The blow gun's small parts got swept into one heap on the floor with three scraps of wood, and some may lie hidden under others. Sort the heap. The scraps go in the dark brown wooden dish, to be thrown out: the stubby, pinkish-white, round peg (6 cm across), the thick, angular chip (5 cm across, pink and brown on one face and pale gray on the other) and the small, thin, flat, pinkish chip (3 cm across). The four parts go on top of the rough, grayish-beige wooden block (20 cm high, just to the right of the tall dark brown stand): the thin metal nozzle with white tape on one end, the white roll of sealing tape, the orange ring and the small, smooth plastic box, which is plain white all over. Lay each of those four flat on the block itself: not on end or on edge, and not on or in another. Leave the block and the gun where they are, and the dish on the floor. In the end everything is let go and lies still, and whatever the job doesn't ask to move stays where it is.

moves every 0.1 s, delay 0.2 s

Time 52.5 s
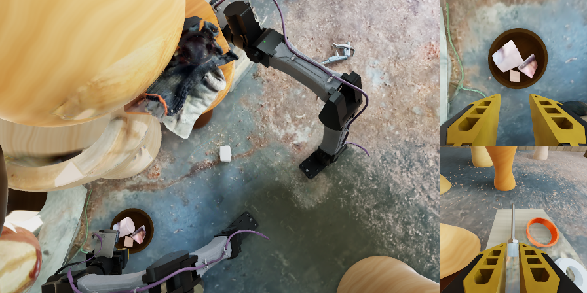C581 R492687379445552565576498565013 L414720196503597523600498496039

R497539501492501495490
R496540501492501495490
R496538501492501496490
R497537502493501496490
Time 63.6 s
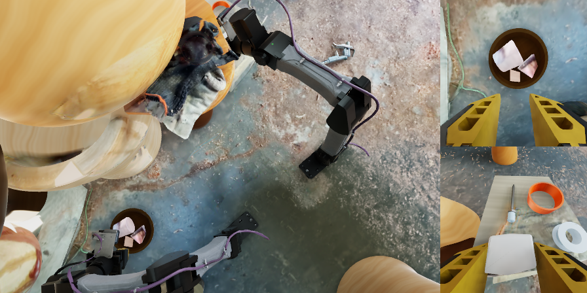C581 R502696369453569554574497567056 L414720196503597523600498496039

R498480507504504505490
R498482507504504505490
R499486505503503504490
R499488504502502503490
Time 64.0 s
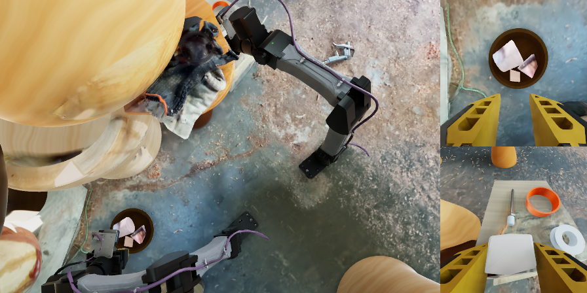C581 R501693370452567556575498566056 L414720196503597523600498496039

R500491502
R500494501
hold
hold
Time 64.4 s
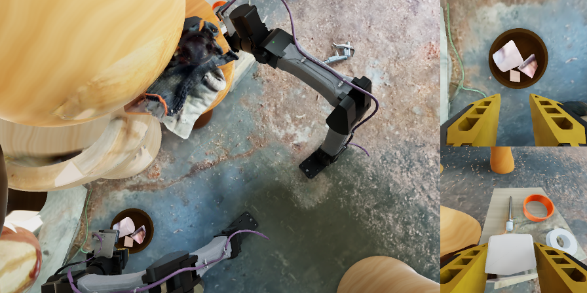C581 R501690371452565559576498565056 L414720196503597523600498496039

hold
R501507499499500498490
R501514500497500497490
R501519499496500496490
R501524499495500495490
R501525499495500494490
R502524499495500494490
R503520498496500495490
R503516498496500496490
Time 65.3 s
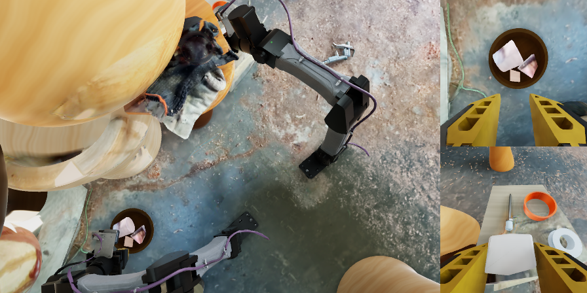C581 R500694372453567558576498565056 L414720196503597523600498496039

R503515497496500496490
R503515497496500496490
R503515497496500496515
R503515497496500496515
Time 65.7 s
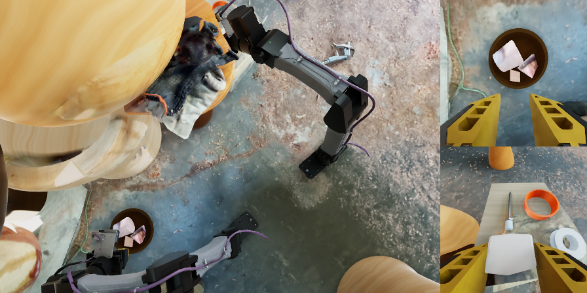C581 R500694372453567557576498564056 L414720196503597523600498496039

R503514497497500496512
R503511497497500496500
R503508498498500497500
R502505498
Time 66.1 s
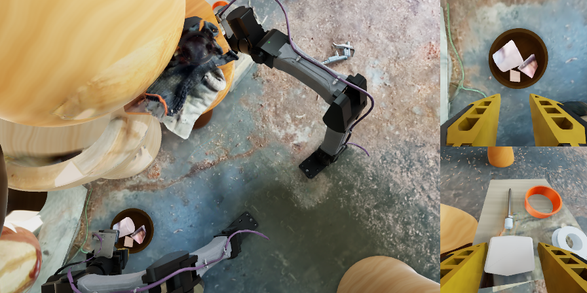C581 R501696372455569556576498564069 L414720196503597523600498496039

R501496499500500500500
R502491498501500501500
R504475496504499503500
R506460494506499506500
R509446492509499508500
R511432490511499510500
R521435481510499510500
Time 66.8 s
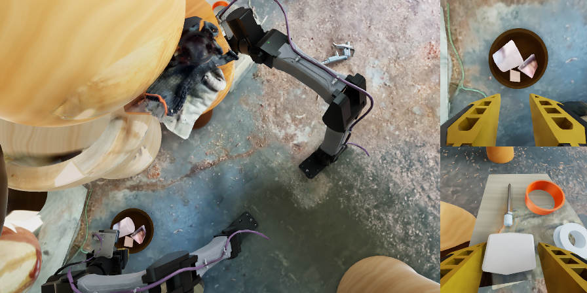C581 R502696371455570556576498564069 L414720196503597523600498496039

R530447473508499507500
R535465467505499504500
R536482466503499502500
R530492473
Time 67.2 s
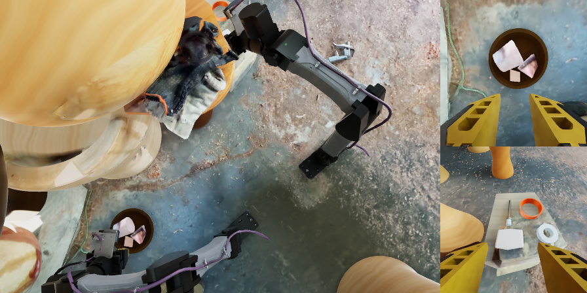C581 R508680365450562561577499564069 L414720196503597523600498496039

R524496478
R514494486
R509493491
R506492494503499502500
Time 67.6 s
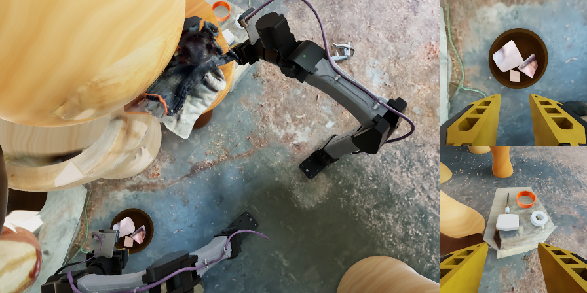C581 R516680359450562560577499564069 L414720196503597523600498496039

R505492494503499501500
R505491494503499502500
R505490495503499502500
R504490496503499502500
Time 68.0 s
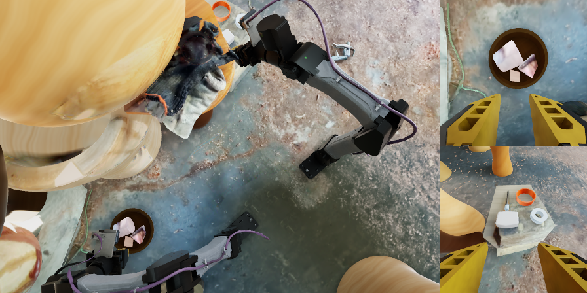C581 R516680358450563560577499564069 L414720196503597523600498496039

R501492498503499502500
R499497500
R498500502
R498499502
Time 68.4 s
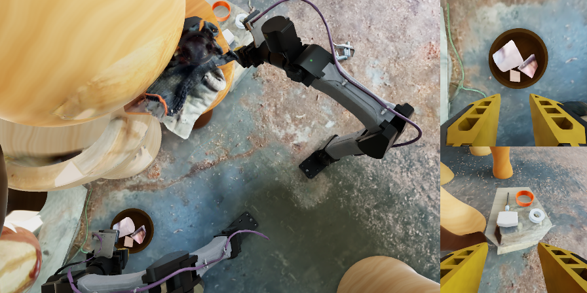C581 R518678357449561561576499564069 L414720196503597523600498496039

R498498502
R498499501
hold
hold
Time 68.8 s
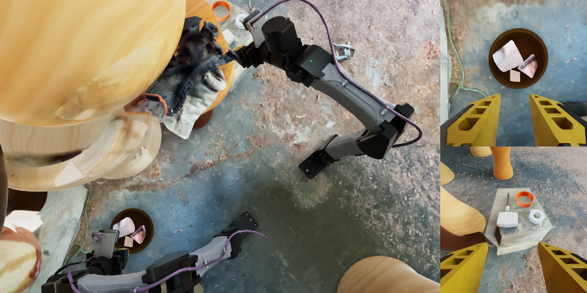C581 R517678357449560562576498565069 L414720196503597523600498496039

hold
hold
hold
hold
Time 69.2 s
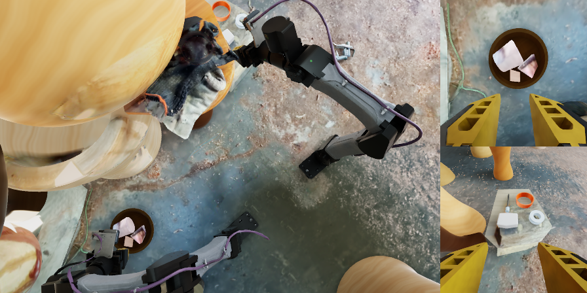C581 R517677357449559562576499565069 L414720196503597523600498496039

hold
hold
hold
hold
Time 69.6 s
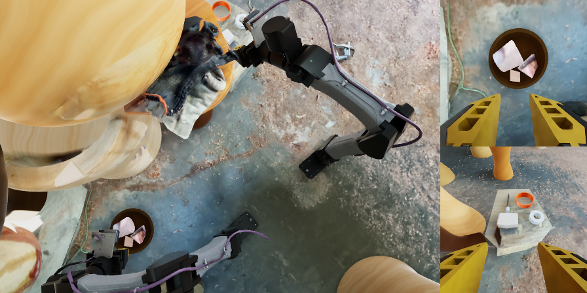C581 R517677357449559562576499565069 L414720196503597523600498496039

hold
hold
hold
hold
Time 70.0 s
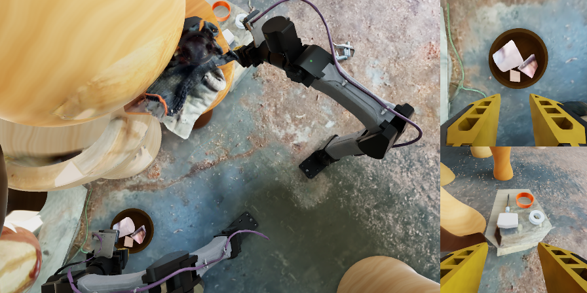C581 R517677357449559562576499565069 L414720196503597523600498496039

done
